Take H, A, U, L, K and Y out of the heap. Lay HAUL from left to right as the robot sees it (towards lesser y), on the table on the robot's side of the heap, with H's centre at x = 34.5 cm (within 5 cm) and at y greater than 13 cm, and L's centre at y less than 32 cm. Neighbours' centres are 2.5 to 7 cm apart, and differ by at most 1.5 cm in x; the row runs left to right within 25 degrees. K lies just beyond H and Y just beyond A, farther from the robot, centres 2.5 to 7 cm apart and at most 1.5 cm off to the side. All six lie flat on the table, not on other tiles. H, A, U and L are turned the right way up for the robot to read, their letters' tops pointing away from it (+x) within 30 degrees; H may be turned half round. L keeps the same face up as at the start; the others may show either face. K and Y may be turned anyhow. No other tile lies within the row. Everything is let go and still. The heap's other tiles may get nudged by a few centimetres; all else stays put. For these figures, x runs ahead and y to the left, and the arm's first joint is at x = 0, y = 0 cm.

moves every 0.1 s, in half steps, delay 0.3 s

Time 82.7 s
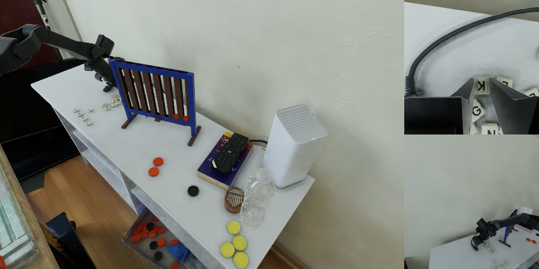C544 R416636463528587541584499446015

R501496503
R501496503
hold
hold
hold
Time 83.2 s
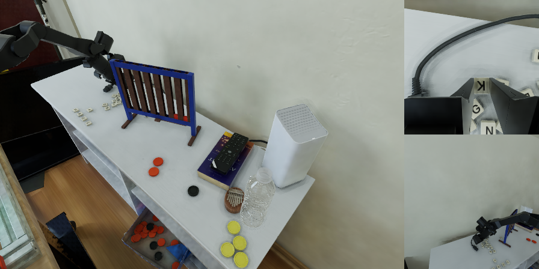C544 R416635463528587541584499446015

R485490489500498500500
R470478480500494500500
R435478454500488500500
R411482434500486500500
R391498421500484500500
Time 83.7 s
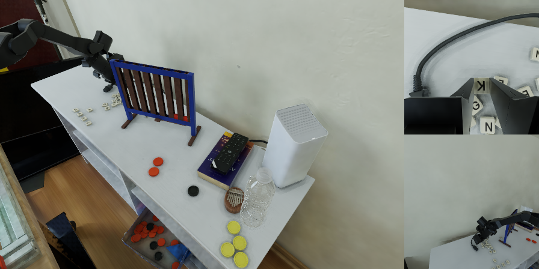C544 R414634462527587541584499446015

R386508417500482500500
R400522425502486501500
R413532435502490501500
R444536458
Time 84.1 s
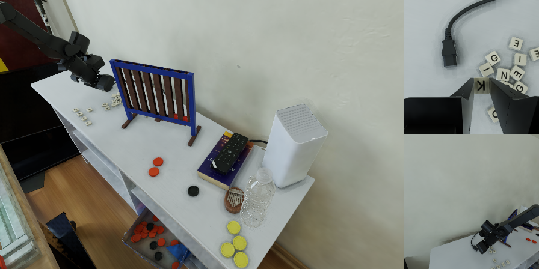C544 R396631449523587544589499455015

R466538474
R487528490
R496520494
R498508499
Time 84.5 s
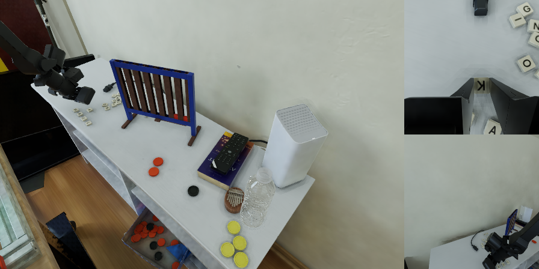C544 R381637438520587546592500461015

hold
hold
hold
R500500500498500499517
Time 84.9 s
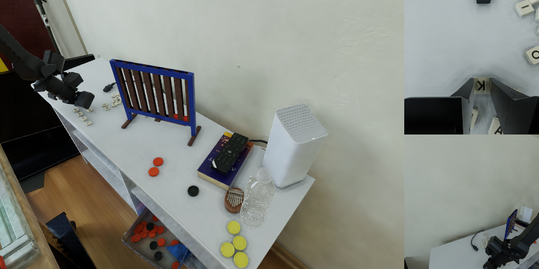C544 R380640437520587546592500461015

R500498500498500499517
R501474494500500500511
R500450489
R498420455492500503500
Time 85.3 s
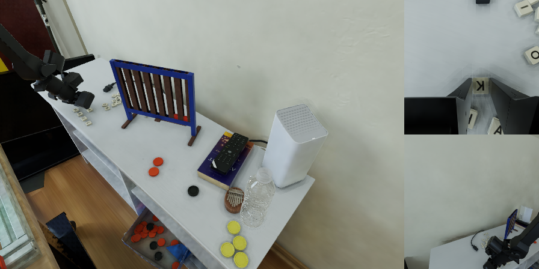C544 R380640437520587545592499461027

R496400424484500506500
R495412404479500508500
R493432398475500511500
R495466417481500509500
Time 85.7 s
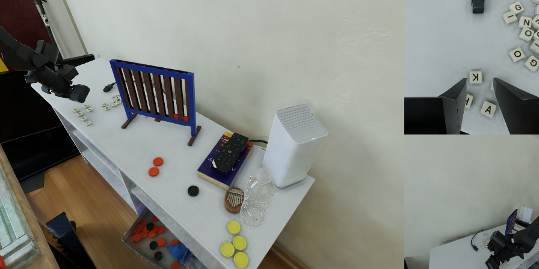C544 R380628431519588543592499461032

R496490439486500507500
R499502469493500501500
R498500490
hold
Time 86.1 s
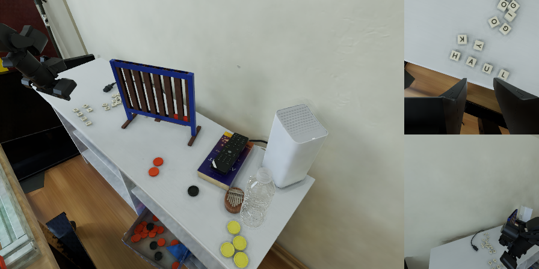C544 R379617414513594530592499460032

hold
hold
hold
hold
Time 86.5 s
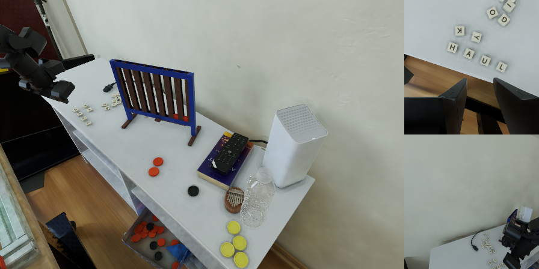C544 R378617411513595528592499461032

hold
hold
hold
hold
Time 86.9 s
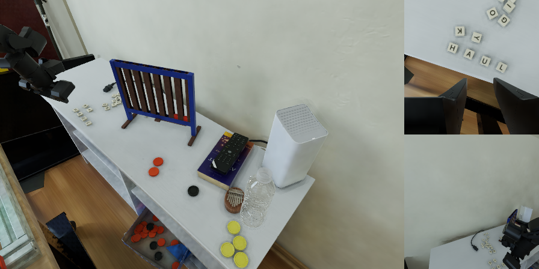C544 R378617411513595528592499461032

hold
hold
hold
hold
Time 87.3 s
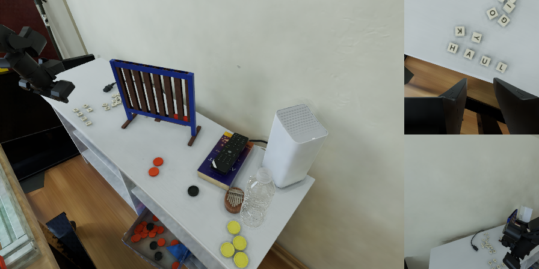C544 R378617411513595528592499461032

hold
hold
hold
hold
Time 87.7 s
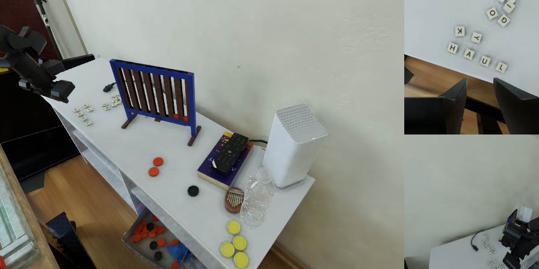C544 R378617411513595528592499461032

done
